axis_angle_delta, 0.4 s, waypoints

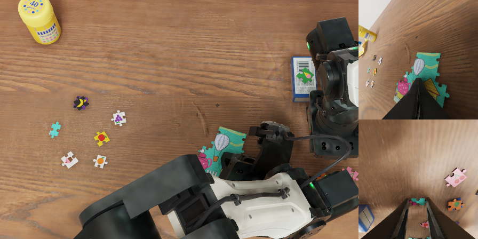R 331 -166 13, -1 0 -100, -100 -4 1, 28. L 299 -15 15, 69 44 -57, 2 -80 -59, 0. Camera 5 1 850, 39 7 -92, 6 -100 -5

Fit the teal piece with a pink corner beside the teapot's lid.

right position: 0.9 0.4 2.4; rotation: 0.17 -0.72 0.67 4.1; gripper: 2.2
left position: -1.4 0.4 -2.6; rotation: -0.10 0.99 0.14 6.2
